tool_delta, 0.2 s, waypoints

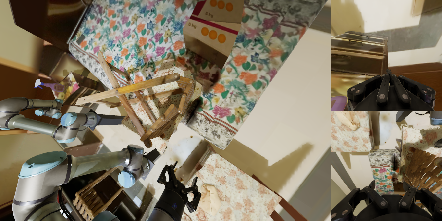R -44 454 -191, 25 88 40, -82 -3 58, 87. L -1725 993 215, -40 84 38, -69 0 -73, 0. Camera 1458, -27 96 10, 96 27 0

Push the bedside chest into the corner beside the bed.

L496500501501500501500
